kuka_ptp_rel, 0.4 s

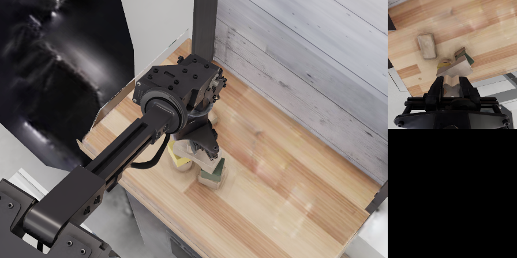R joints 11 -4 30 1 64 -152, 250 51 120, 1 0 -100, -31 -95 0, 25. Camera 9 -165 877, 30 27 -92, 67 -74 0

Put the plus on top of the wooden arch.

PTP_REL {A1 -0.93, A2 1.01, A3 0.04, A4 0.03, A5 -0.95, A6 -0.87}
GRIP(0.0)
